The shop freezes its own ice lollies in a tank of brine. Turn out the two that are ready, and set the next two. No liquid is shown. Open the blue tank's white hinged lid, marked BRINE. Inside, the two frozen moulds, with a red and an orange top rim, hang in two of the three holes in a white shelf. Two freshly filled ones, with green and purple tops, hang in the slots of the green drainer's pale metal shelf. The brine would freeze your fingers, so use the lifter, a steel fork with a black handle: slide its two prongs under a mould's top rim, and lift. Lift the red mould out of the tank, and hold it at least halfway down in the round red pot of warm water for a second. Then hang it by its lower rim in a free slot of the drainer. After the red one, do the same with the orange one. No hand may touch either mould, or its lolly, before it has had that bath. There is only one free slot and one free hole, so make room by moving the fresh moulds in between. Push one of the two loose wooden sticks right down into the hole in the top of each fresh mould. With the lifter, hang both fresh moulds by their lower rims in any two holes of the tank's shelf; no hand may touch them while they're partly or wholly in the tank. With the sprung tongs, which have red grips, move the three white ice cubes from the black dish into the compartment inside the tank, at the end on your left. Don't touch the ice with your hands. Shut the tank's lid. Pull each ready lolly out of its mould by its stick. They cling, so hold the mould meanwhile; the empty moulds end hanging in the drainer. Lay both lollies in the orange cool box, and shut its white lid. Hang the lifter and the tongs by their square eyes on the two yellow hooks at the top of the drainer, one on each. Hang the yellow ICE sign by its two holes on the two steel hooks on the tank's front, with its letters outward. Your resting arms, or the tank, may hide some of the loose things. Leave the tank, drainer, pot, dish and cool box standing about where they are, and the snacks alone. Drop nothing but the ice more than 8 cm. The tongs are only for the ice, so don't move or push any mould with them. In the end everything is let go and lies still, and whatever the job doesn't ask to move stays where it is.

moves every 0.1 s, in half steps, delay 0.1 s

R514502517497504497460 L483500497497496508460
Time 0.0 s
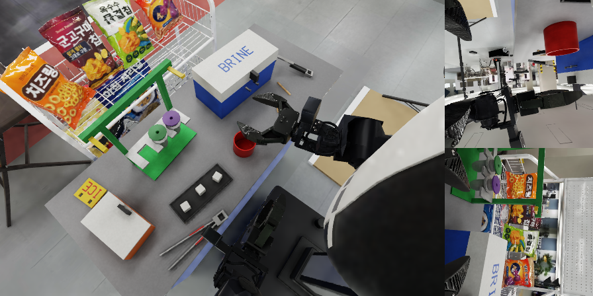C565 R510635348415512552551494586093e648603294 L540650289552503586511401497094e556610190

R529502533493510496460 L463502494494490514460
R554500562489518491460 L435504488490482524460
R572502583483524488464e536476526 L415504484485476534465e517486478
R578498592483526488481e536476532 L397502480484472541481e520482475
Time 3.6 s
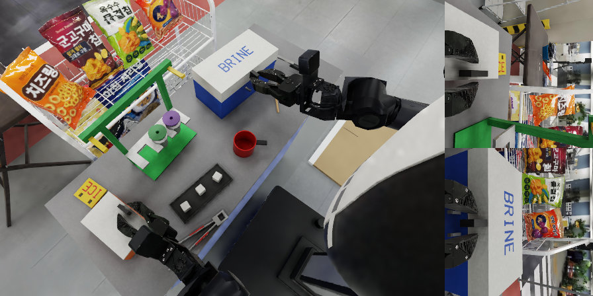C565 R525642383434534567572500570017e648604307 L430658278422534553557500582017e544611187

R500500500500500500492 L500498503500500500491
hold
hold
hold
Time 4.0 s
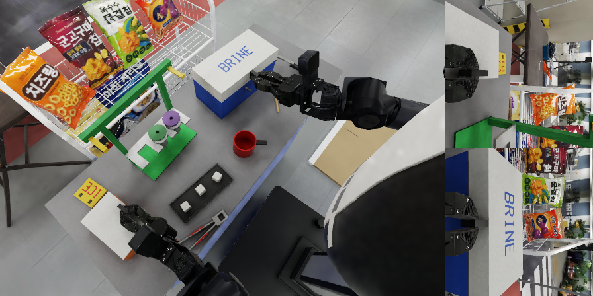C565 R525642382434534567571500570012e648604308 L431658278423534553557500582010e543611186

hold
R497482503497500497500 L499490499509500494500
R494464506494500494500 L497480497517500489500
R486434514494500494500 L494468491531500481500e491490473
R478412521494500494500 L493460487541500477500e488486467
R468402531496500496500 L489460480543500475500
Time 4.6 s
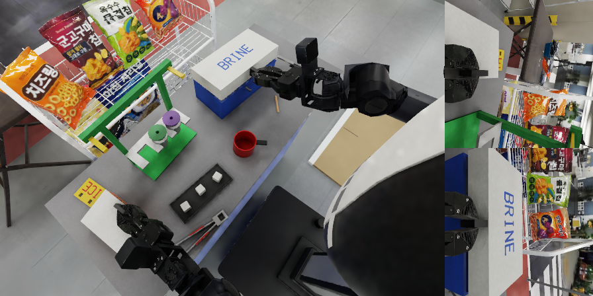C565 R524635384437544564572500570012e643606312 L430652277427532561555474579010e543610184

R464406538496500496500 L486460474544498474500
R458416543496500496500 L482462470546496472500
R454420547496500496500 L479466467546496472500e489490477
R450430552493500496500e383506580 L477470464544496474500e482488473
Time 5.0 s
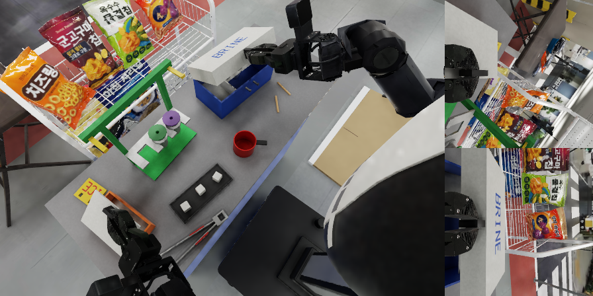C565 R517621391441552561571499570012e625611324 L427644273432523570545438564010e542609182

R445436556493500496500e387488587 L477474461541496474500
R442448558493500496500 L474478459543496472500
R442458558492502494500 L471482459544496471500
R442470558490500493500e422454578 L468486456544494471500
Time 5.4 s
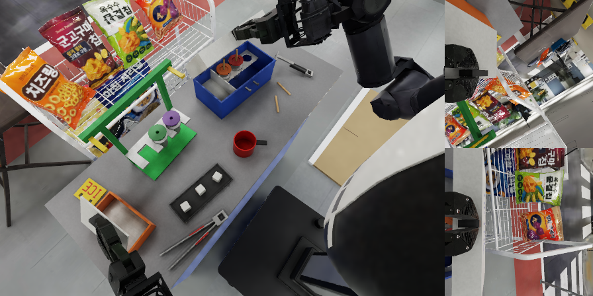C565 R507611401444559558572499570012e603608339 L422639266435513575528412539010e539608179

R441476560490500493500e450440587 L467490454543494472500
R442490558492500491500 L467498454543494472500e470496490
R442498558492500491500 L467502454541494471500e465494490
R447508554492500491500 L470508457539496471500
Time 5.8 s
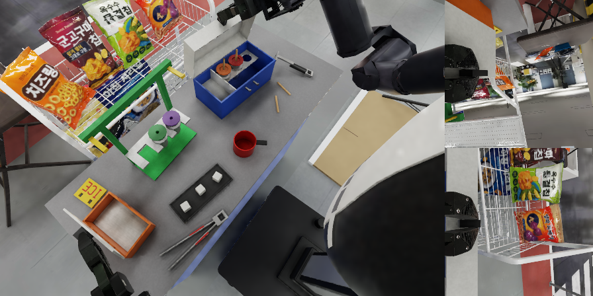C565 R495609413447566554572500570012e591597353 L417637258434502575506401508010e534608179

R450516552492500491500e476434559 L470512460540496472500
R460516539493500493500e491440551 L475512468530496479500
R470516529496500493500 L482512476520496483500
R484508515 L489510486509498492500
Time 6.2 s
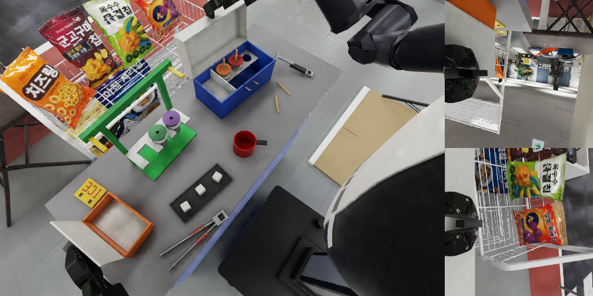C565 R487613422451571550572500570012e586587361 L413638252433495574490402484010e529608179

R496502504 L494506491
L497506494
L499506496
L499506496
L499506496
L499504496
L499504496
L499504496
L500504497
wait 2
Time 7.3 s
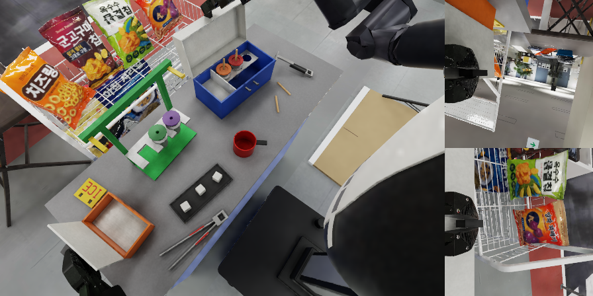C565 R486613423452572550572500570012e585586362 L412639251433495574490402484011e528608179

hold
R500498500500500500518 L500502500500500500520
R500498500500500500518 L500502500500500500520
R500500500500500500514 L504498504501500499515
R500502500500500500506 L503492506503500500506
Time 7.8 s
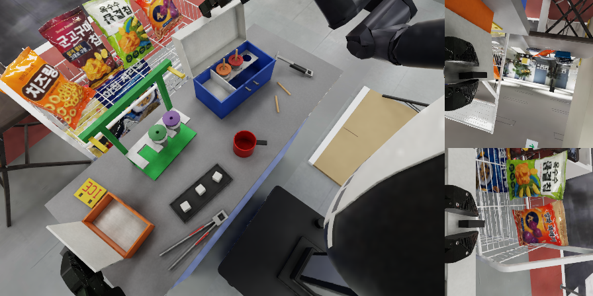C565 R486613423451572550572500570028e585585362 L412640251432497573489402485028e528608179

L500492503
L499494501
L499496501
hold
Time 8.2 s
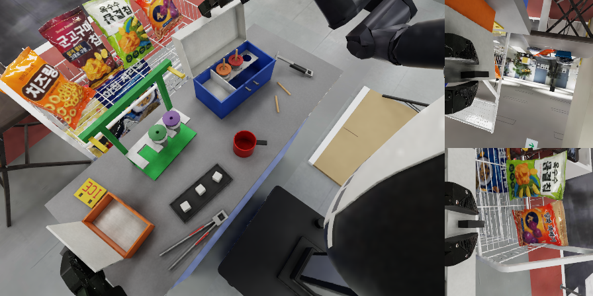C565 R486613423451571550572500570029e585586362 L412640251432496573489402484029e530607179

R510484490 L516498485
R520466481 L532500467
R522456476 L556510437
R523458475497500500500e521492513 L571512421
R530486479494500497500e535486522 L566514428496500499500
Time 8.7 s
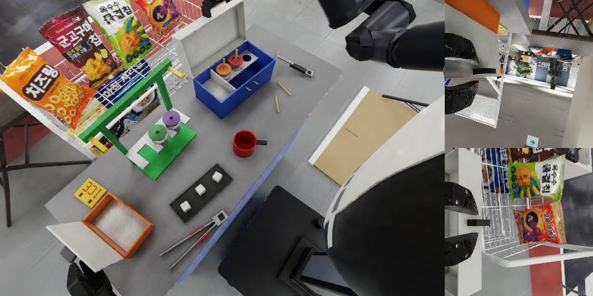C565 R490606417451573549571501570029e586586362 L422639241432494574490402483029e536605174

R538508494496502493500 L558512442493502498500
R555538485487504487500 L549508470489504500500
R572552483482506484500 L544508488483506503500
R596566485478508483500e582488521 L544504516473512507500
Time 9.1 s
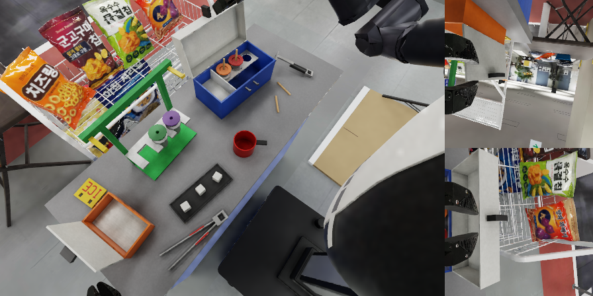C565 R502611414459580544573501568029e594585365 L432640234435499576490401491029e544600168

R608572479475508480500e600478526 L543506533463514508500
R616576479478506474500 L547500549457518511500
R611578471475506477500 L551502556453520509500
R612576475475508477500e580470511 L542500557452520511500
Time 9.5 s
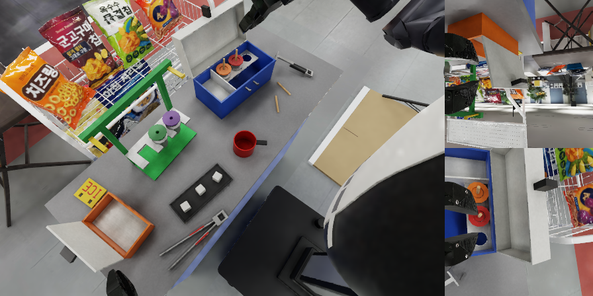C565 R524625409473592529577503564029e610581368 L441642244444521580497403523029e548596164

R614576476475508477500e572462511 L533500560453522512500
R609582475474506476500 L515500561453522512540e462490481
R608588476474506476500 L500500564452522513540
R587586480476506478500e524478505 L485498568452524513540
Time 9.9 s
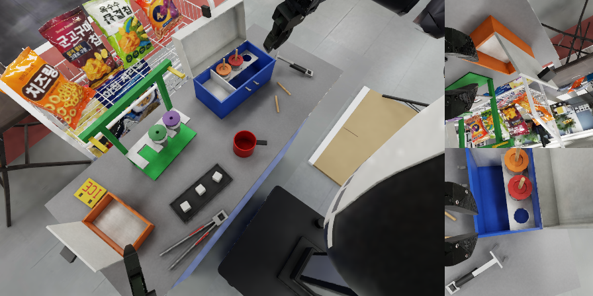C565 R546641404490599512580501560029e621576370 L444644255453547575510418557056e542594162

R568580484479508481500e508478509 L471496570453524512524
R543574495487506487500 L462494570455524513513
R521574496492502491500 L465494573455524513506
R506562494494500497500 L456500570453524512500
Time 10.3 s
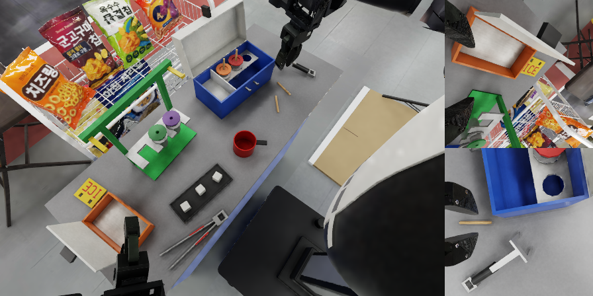C565 R556658402500600501582499557029e622575370 L438646267460569560526446580080e518594166

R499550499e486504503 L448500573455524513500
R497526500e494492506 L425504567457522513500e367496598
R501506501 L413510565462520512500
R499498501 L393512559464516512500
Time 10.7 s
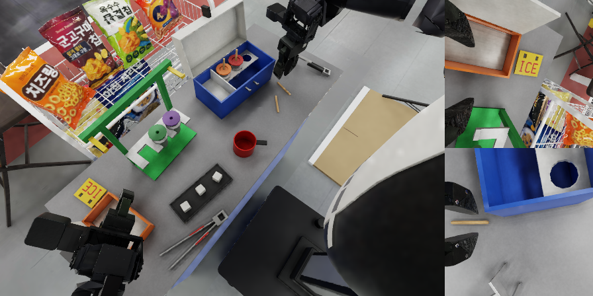C565 R556665402500600500582500557029e620577370 L426651279463584540543477587080e493593183

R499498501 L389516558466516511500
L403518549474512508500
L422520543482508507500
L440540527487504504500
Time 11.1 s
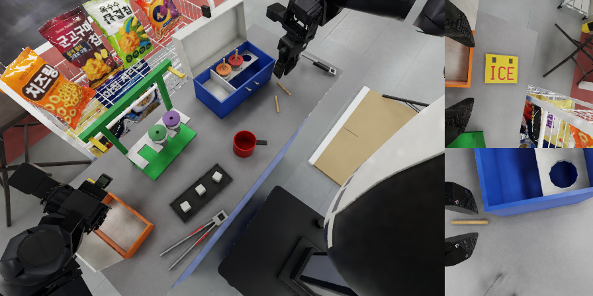C565 R556664402500600500582500557029e620577370 L406657287461588526552497586080e477589205

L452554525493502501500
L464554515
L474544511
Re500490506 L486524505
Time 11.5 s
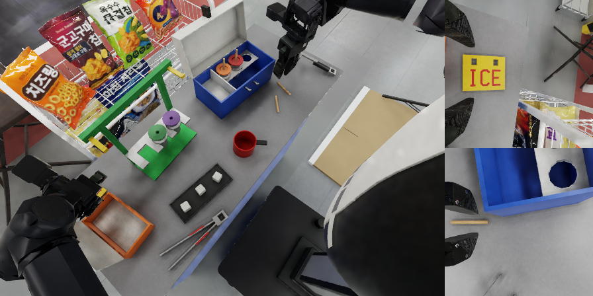C565 R556664402500600500582500557029e620576370 L398667291461589524552500585080e474586215

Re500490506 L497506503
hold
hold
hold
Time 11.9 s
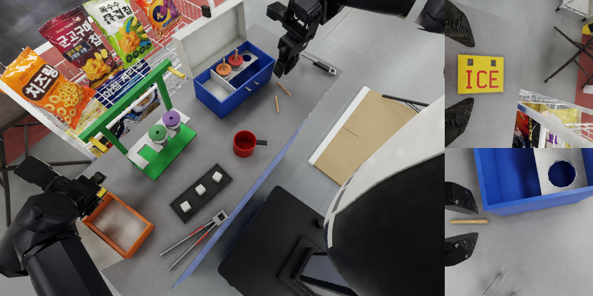C565 R556664402500600500582500557029e620575370 L398668291461589524552500585080e474585217

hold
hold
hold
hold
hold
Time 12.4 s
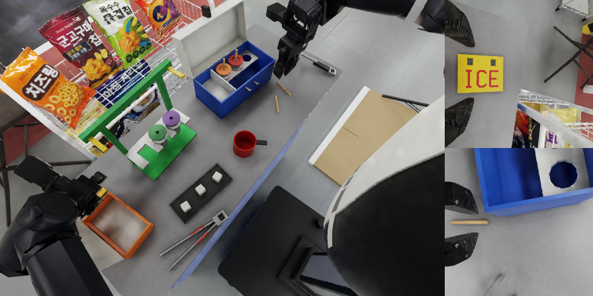C565 R556664402500600500582500557029e620576370 L398668291461589524552500585080e474585218

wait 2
R500514497499500499490 L494512503
R500526494499500499490 L490522507501502501500
R502530493499500499492 L491524506
R503520494 L496516501
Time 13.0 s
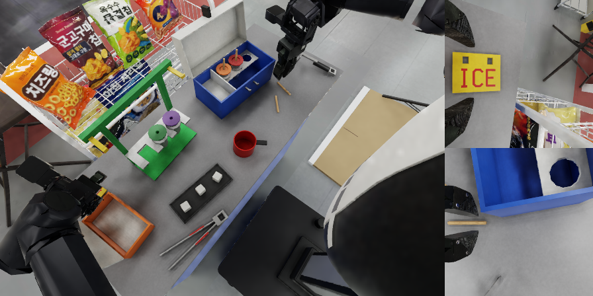C565 R556668401500600500582500557021e619577370 L396671293460588525553500585080e474585219

R503518494 L496510501
R503518494 L493512501
R504520493 L493514501
R504520493 L494512503
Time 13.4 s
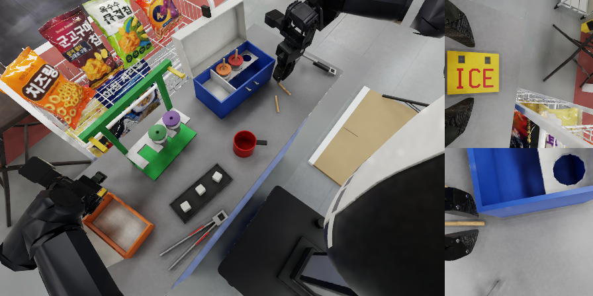C565 R556670401500600500582500557020e618578370 L395673293460588525553500585080e474585222

R503518494 L496512501
R503518494 L496512501501500501500
R504514496500500500480 L497508500500500500460
R504508496499500499480 L501508496499500499460
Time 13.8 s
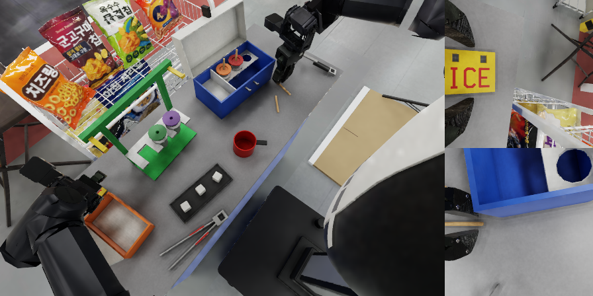C565 R556673400500600500582500557013e618579369 L394675294460588525553500585075e474584224

R501502499499498499487 L500504497500500500460
R500502500500500500495 L503506497500500500460
R499502499500500500495 L504506496499500499460
R503502497500500500495 L503504494499500499460
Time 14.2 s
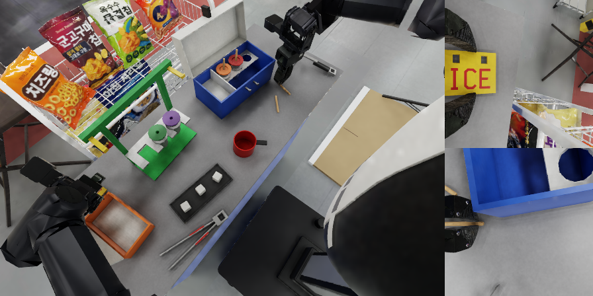C565 R556673400500600500582500557006e618579369 L394675295460588526553500585066e474584224

L503504494
L501504496
L501504496
L501504496
L501502496
L501502499
L501502499
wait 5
R500484500 L501486499
R500466500 L501470499
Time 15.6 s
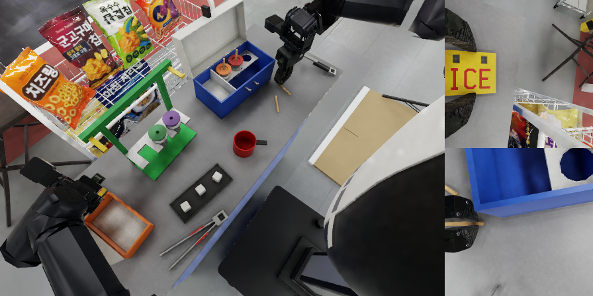C565 R557673400501600499582500557006e619578369 L395675293461589524553500585066e473584223

R494454500 L496438504
R492450500503498503495 L491414511
R483452494504496507495 L498424510506500503490
R480456488507494510495 L508438509506502503490
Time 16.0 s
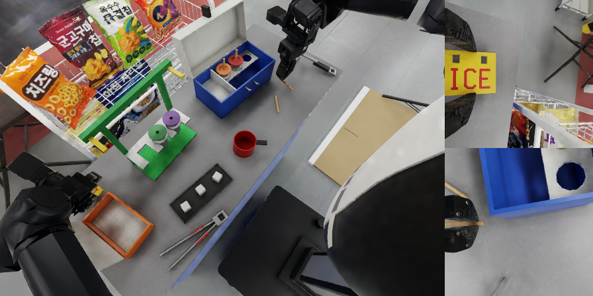C565 R556663399499600501581501558006e623575370 L396663293461589524553500585066e473584218

R475464480508492514495 L538464499503504503490
R469468474508492517495 L557476495503506503490
R469474471511492517495 L589490492503508500490
R468476470511492517495 L605490488503506500490
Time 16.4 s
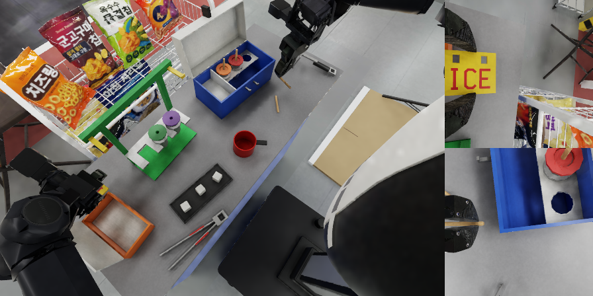C565 R550657395488599508578505562006e630572369 L408658291461588525556501583066e477589209

R468476467510490516495 L616496488503508500490e558552439
R468476470511490517495 L616498485503508500490e560548444
R469476471510492519495 L615500500504506499490
R471478470508492517495 L610502513503506500490
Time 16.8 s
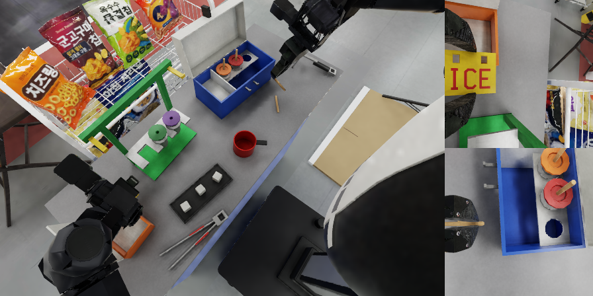C565 R544653390475596514574510567006e637568368 L431659288462589527560501580066e487597199

R469478471511490517495 L607504536503508500490
R469476468511490517495 L607508553503508500490
R471476467510492516495 L602508571503508500490
R469476468510492516495 L598508581504510499490
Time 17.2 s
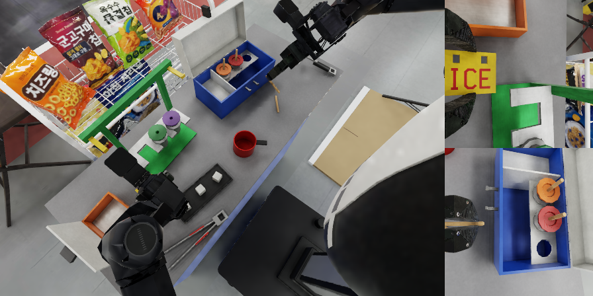C565 R538648384463591520568512572006e642565367 L453662296464589529564501577066e496604201

R469478468510492519495 L589506592504508499490
R471478470510492519495 L582502596504508501490e538528574
R474478467510490516495 L578500603504508501490
R471478467510490516495 L573500604503508500490
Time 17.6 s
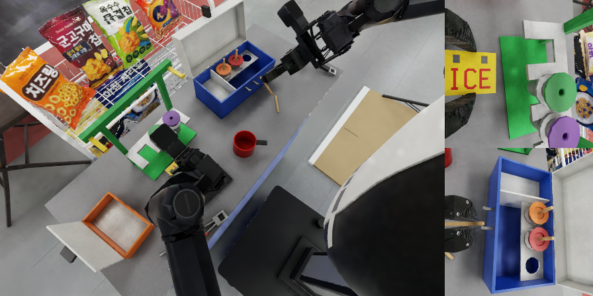C565 R532644379450583524562515577006e645562365 L471665313466589531568501573066e503609214

R469478468508492517495 L568498610503508500490
R471478470508492517495 L563496614504508501490
R483486480506496509495 L558494611504506501490
R494494491 L552492608503506500490
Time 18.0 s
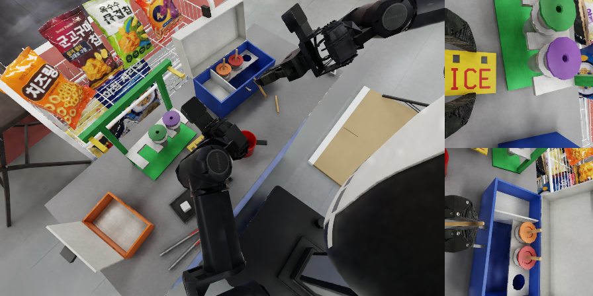C565 R527640374441576526557516581006e646562365 L485667334468589533572501569066e507610231

R497498497 L537496587503506500490e485474565
R497496500 L523498564504504501490e477474545
R497498500 L504516535
L501530521
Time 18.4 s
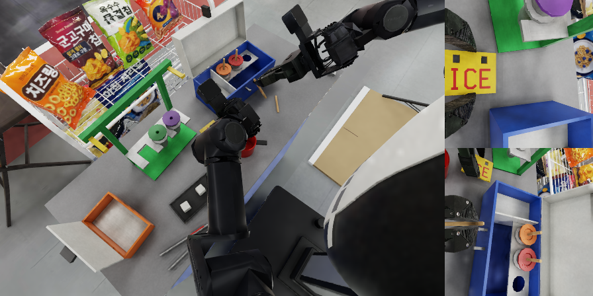C565 R527640374441576526557516581006e646563364 L491670347469589535574500567066e507607241

L497526511
L497516508e477490502
L496502510e476490501
L494500503
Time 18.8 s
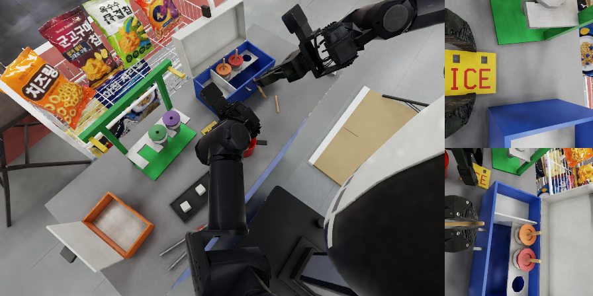C565 R526640374441576526557516581006e646563364 L492674348469588535574500567066e506606242

L494500500
L494500500
L494500500
L494500500
L494500500
L494500500
L494500500
L494500500
L494500500
L494500500
L494500500
L494500500500500500514
L494500500500500500513
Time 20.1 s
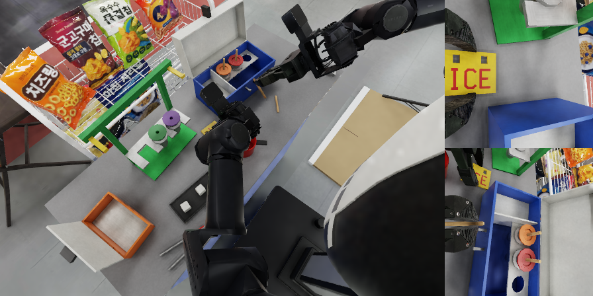C565 R526640374441576526557516581006e646563364 L492675348469588535574500567067e505605242

L494500500500500500511
L494494503503500500505
L497492506
L499494504
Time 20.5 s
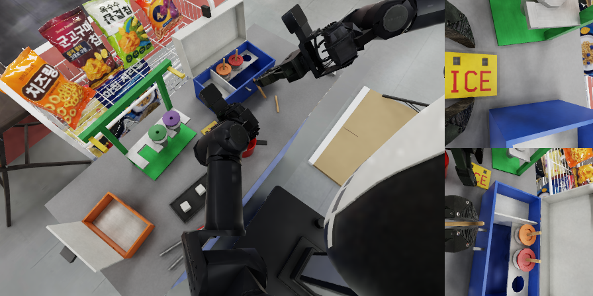C565 R526640374441576526557516581006e646563364 L491675347469588535574500567078e505605242

L500496503
L500496503
L500476503
L499456501
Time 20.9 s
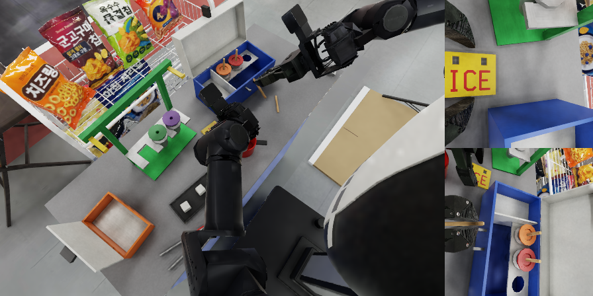C565 R526640374441576526557516581006e646563364 L491673347469588535575500567078e504605242

L494444500501500501482
L492444494504500501482
L485460479508506503486e458494457
L478478460513510504494e449496430
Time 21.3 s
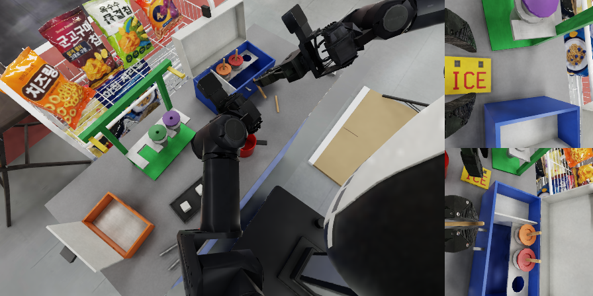C565 R526640374441576526557516581006e646563364 L490662346469587539576497565062e500605236

L460482433518516510500
L457476419525518512500
R486490491503498506495 L445478394528520515500
R472480485504496510495 L442474386532524516500
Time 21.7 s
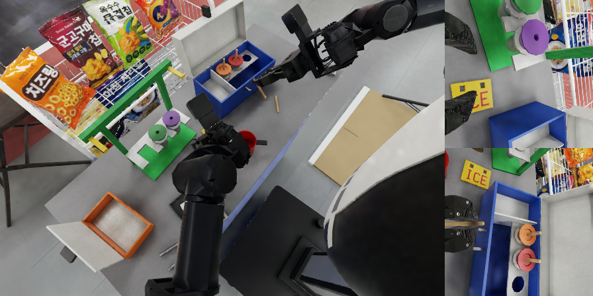C565 R526639374440575527556516581006e646565364 L481656332469574559584492553061e491600210

R447468465508492517495 L437476377531526517500
R429458458512490521495 L441478373531526517500
R409458441514486526495 L440478375532524516500e514404350
R396456439518486530495 L444486373528524515500e520410386
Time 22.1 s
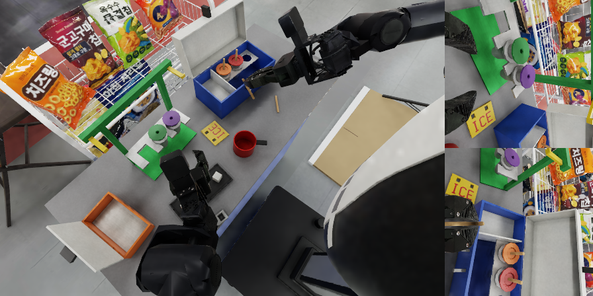C565 R512632367428563530548515586006e642576360 L468647310476550583594491533061e487585177

R391466428515484530495 L441490370528524515500
R391474428515484530495 L438490373528524515500
R391484433517486529495 L444496385522520515500
R391490430517486529495 L449496402521516513500
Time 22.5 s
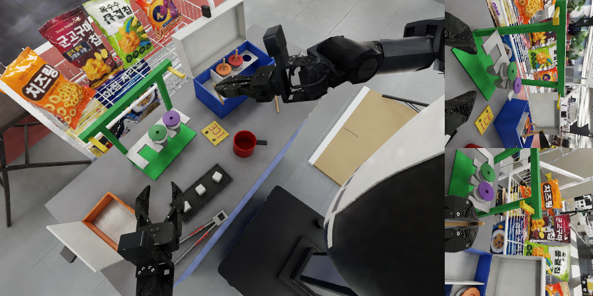C565 R489625353413540528536512593006e630594352 L456641287488526596599496513061e490573164

R392494432517486529495 L464498432515512507500
R392498432515486527495 L473502451508506506500
R396498436515486527495e422550445 L486498477506504503500
R401498440517486526495e420542444 L494506491
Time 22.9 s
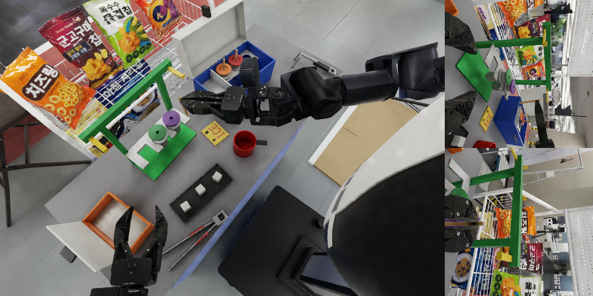C565 R466622339404516522524506597006e615605343 L451640277494517598600500506061e491575163

R424502456512492519495
R440500466508494514495
R459508478507494510495
R473518487506496506495
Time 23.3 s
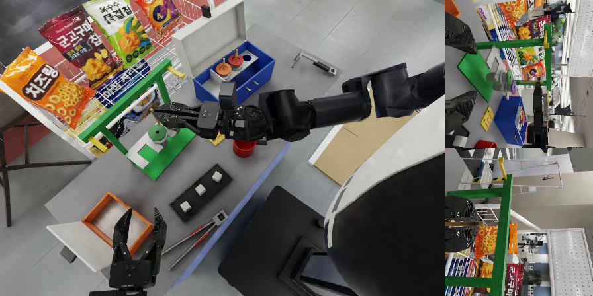C565 R452621331402503518518501598006e603611335 L451640277494517598600500506061e491575164

R487532496
R493538496
R499526499
R501510499
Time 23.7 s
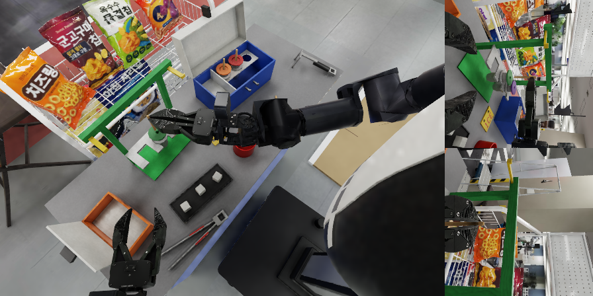C565 R450627331402502517517500598006e600611333 L451640277494517598600500506061e491575164

hold
hold
R504506499500500503495
R506512500
R506518500499500501495
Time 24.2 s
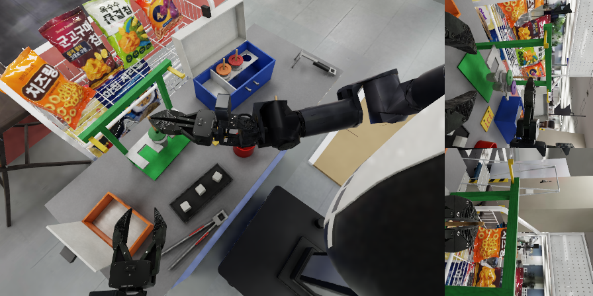C565 R451628331402500517517500598006e599612332 L451640277494517598600500506061e491575164

R503514500
R501516499
R501514499
R500508497
